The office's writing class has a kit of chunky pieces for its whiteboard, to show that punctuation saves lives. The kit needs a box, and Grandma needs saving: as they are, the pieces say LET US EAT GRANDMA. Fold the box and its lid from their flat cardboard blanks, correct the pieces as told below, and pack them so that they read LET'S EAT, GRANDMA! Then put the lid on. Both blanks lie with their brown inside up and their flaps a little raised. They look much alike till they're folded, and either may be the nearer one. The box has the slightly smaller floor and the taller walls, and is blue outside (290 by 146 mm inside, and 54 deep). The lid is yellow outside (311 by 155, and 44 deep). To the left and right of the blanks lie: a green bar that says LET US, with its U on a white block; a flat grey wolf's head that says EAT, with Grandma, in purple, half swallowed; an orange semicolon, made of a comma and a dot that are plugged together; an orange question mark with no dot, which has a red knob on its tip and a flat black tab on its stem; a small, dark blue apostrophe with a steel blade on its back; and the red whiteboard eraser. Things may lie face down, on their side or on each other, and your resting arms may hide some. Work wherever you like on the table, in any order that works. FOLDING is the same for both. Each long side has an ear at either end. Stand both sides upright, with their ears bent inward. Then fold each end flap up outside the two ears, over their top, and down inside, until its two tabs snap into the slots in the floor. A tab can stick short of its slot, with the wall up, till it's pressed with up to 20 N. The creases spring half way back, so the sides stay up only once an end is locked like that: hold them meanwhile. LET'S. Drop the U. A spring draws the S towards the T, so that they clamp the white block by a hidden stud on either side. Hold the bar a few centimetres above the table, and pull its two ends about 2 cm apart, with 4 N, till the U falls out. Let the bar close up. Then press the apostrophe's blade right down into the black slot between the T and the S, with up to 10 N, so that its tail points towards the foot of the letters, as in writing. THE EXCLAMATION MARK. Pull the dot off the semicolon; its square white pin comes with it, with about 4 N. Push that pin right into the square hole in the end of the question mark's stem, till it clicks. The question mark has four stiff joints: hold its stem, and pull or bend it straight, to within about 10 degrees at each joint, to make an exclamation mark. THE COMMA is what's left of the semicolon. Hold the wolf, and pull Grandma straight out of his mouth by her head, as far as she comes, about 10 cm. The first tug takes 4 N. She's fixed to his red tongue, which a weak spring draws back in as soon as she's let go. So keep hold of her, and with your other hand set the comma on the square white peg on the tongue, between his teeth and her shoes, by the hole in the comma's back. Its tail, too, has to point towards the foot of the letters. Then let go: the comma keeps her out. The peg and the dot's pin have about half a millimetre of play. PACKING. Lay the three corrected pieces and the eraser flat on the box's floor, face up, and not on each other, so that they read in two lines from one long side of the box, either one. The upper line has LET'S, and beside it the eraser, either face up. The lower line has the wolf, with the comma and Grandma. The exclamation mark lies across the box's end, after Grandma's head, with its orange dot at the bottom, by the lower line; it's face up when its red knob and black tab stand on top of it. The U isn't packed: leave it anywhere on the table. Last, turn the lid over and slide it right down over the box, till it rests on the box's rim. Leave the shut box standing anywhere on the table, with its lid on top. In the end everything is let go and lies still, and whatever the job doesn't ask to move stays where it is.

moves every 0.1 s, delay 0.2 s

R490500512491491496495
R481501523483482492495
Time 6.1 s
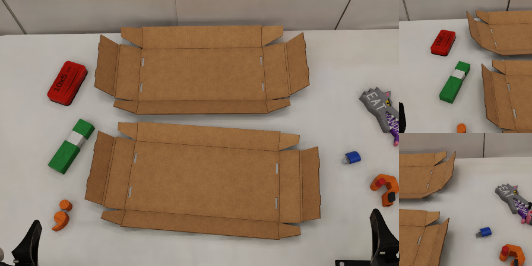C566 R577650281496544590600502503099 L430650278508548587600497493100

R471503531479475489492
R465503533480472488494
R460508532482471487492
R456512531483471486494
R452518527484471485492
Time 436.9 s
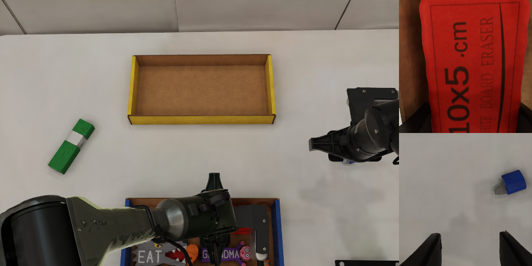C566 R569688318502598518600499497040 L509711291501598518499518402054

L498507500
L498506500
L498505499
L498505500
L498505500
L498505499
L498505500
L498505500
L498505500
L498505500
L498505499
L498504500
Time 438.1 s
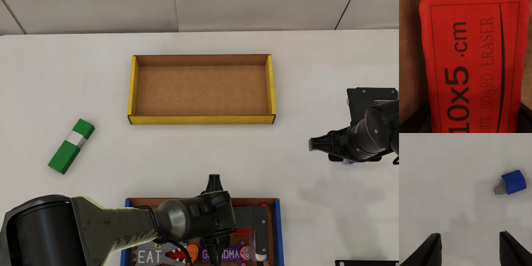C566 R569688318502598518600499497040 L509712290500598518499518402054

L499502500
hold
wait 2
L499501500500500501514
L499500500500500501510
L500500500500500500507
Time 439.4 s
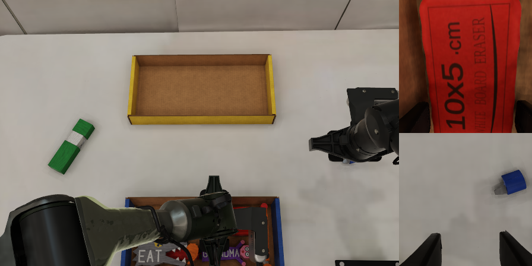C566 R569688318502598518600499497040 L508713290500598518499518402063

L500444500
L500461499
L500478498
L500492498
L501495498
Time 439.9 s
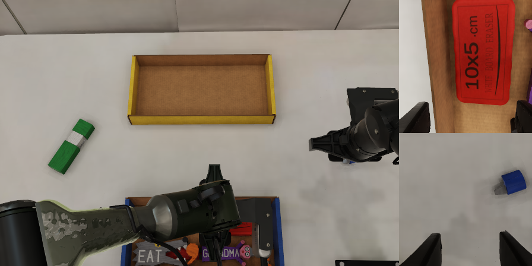C566 R569688318502598518600499497040 L508697291499598519499519402063

L502495499
L502495499
L502495499
L502495499
L501495499
L500497500
L500498500
hold
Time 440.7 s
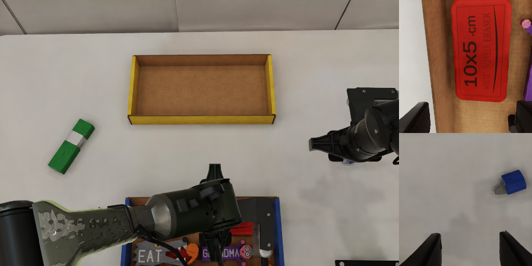C566 R569688318502598518600499497040 L509696290500598519499519402063

hold
L492499513500495501500
L484500525499491502500
L478501533498488502500
L474502535498486502500
L473503534498486502500
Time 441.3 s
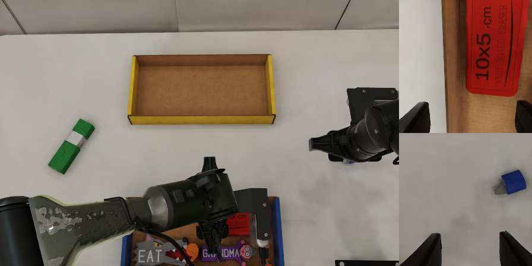C566 R569688318502598518600499497040 L505696297497598518506518402063

L473503532497486503500
L471504531497486503500
L468505530497486503500
L467506528496486503500
L466507526496486502500
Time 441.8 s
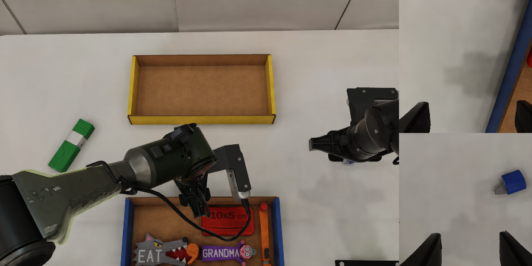C566 R569688318502598518600499497040 L492695312492599514528515405063

L465507525496486502500
L465508523496486502500
L463508521496486503500
L462508520495486502500
L463507519496486502500
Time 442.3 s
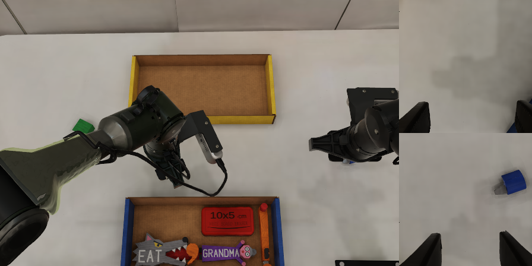C566 R569688318502598518600499497040 L479697322488599508545513412063

L461507517495486501495
L460507516495485501495
L460507514495486501500
L459508512495486501500
L458508510495486501500
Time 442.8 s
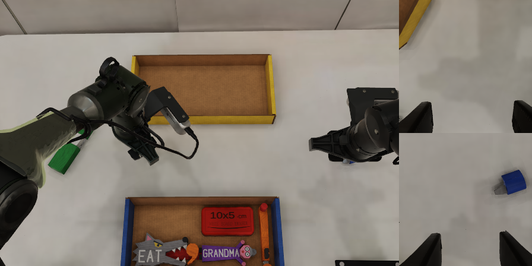C566 R569688318502598518600499497040 L463698330486599500563509422059

L459507509495486501500
L458507507495485500500
L459507505495485500500
L461507503496486500500
L473506501496491500500
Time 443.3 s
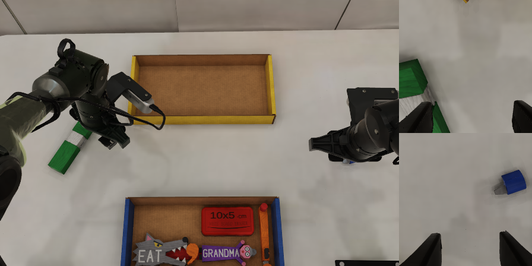C566 R569688318502598518600499497040 L444699334487599492579505439059

L477505499497492500500
L479505498497493500500
L481505498497493500500
L482506497496494500500
L486506497496495499500
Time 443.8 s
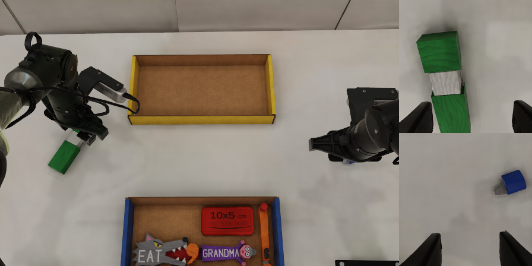C566 R569688318502598518600499497040 L436700335489599489585504447059

L488505497497496499500
L490504498498497500500
L490504498498497500500
L490504498497497500500
L491505497497497500500
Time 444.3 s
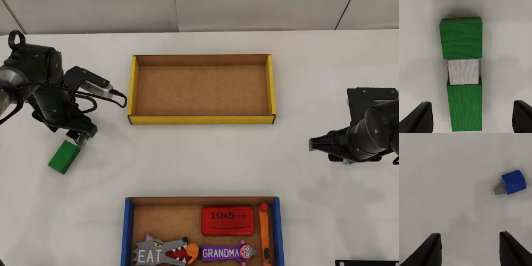C566 R569688318502598518600499497040 L431700335490599487588503452059

L494505497498498500500
L497504497
L499504498
L499504497
L499504497
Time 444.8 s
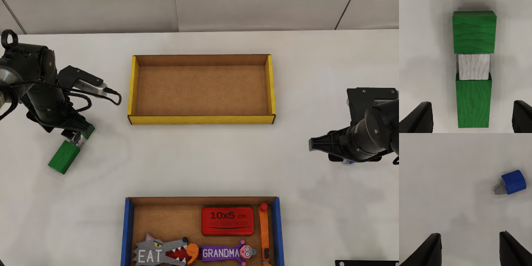C566 R569688318502598518600499497040 L429701335490598486589502455059

L499504497
L499504497
L499504497
L499504498
L499504498
L500503498
L500502498
L500502498
L500502498
L500502499
L500502499
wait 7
L499511497
L499519495
L499522494
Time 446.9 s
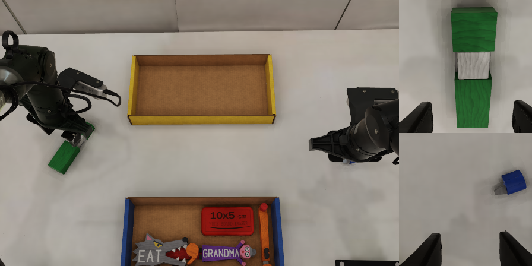C566 R569688318502598518600499497040 L429703333490598484589501455059

L499520496
L499516498
L498514499
L498511499
L498510500
